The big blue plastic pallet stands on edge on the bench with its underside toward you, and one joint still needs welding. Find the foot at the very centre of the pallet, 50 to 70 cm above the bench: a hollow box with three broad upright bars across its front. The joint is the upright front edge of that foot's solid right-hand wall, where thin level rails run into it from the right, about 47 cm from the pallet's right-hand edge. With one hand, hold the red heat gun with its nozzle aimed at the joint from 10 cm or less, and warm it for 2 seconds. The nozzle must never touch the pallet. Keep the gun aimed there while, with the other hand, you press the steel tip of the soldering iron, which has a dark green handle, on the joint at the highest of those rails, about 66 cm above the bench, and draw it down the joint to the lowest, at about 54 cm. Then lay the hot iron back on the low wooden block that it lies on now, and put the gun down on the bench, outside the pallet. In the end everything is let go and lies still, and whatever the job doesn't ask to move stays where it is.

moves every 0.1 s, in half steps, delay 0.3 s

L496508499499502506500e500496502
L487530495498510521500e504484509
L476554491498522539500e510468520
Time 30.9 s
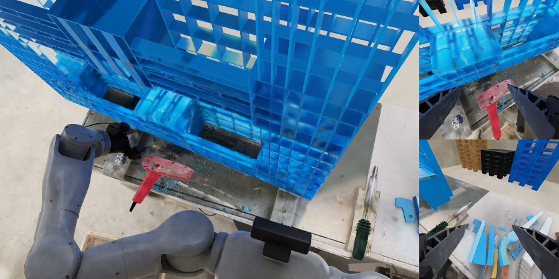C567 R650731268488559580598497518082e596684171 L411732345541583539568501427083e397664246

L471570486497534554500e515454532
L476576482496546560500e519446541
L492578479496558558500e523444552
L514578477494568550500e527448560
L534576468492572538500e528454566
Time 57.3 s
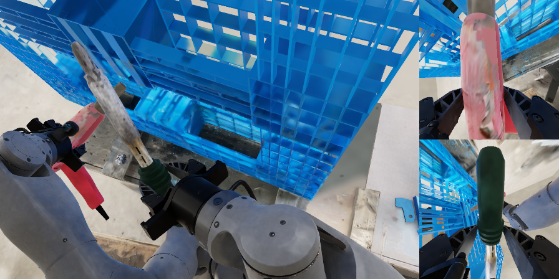C567 R466610278427541554434474430042e570621210 L394663320486582556562551440053e454624229

R510490498506504499490
R506496507
R504496507
R504498507
R504498507
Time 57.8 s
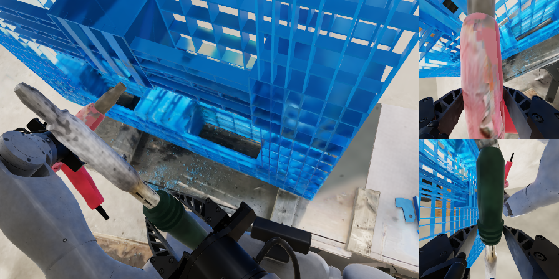C567 R474596265429528565432496427042e574627199 L394663320486582556562551440053e454624229

R503500505
hold
hold
hold
hold
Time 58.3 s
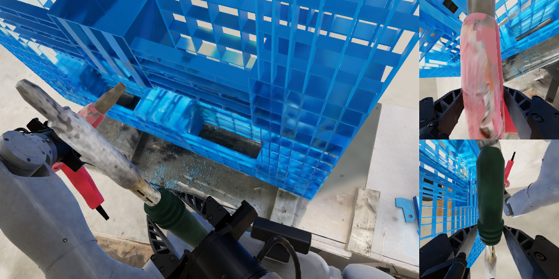C567 R474596266430528565431496428042e575627198 L394663320486582556562551440053e454624229

R515502505500504500490e505504495
R558504513506518501490e519520476
R617506521511534502490e540542455
R667512519515546503490e559564439
R705526513513554503490e573586436
R723548503511554506490e582604442
R720572498507550507490e589616455
R698594498503544504490e589620478
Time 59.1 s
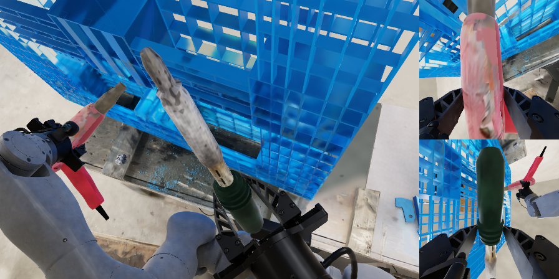C567 R502599272452522585413500451042e583637190 L394663320486582556562551440053e454624229

R664606501498534500490e584612499
R624608505497526496490e575600517
R586596509497518495490e563582528
R551576510496510493490e547558529
R524544507499504494490e529534521
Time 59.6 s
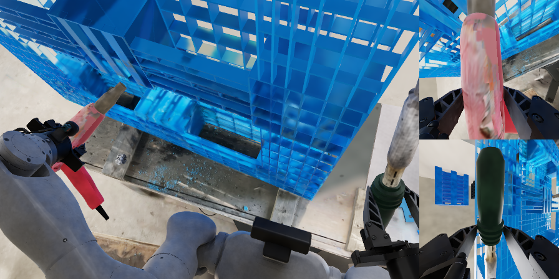C567 R553621275492520598400499492042e602662183 L394663320486582556562551440053e454624229

R504516501e512514510
hold
hold
hold
hold
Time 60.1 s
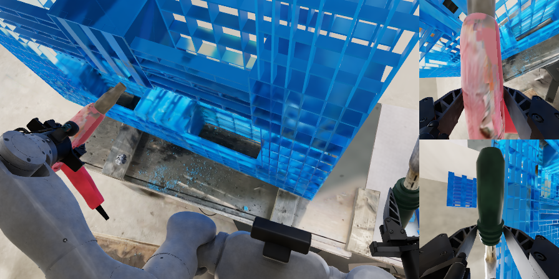C567 R563634277500522597400503500042e611673187 L394663320486582556562551440053e454624229

R504504507498500500490e503500504
R519514531491502506490e504494507
R537534562482506514490e507486515
R553562591473508520490e510482520
R566594611466510523490e512478528
R574630622459514527490e515476534
R578668621455514528490e519476541
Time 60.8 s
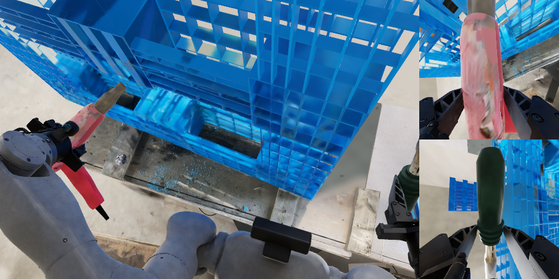C567 R569638285502529596400497503042e612671189 L394663320486582556562551440053e454624229

R575708607450514525490e519480545
R566742580446514523490e520484549
R552768546445512520490e520490549
R538784508444508518490e520498549
R518784468446504517490e520504547
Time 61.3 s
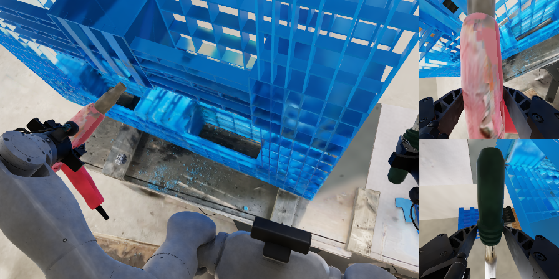C567 R589675313505560580404480521042e616667198 L394663320486582556562551440053e454624229

R498770431448502515490e519508543
R481744400452498514490e516510540
R468712382456496513490e515512532
R462674377462496512490e512514528
R460634386468494513490e510514520
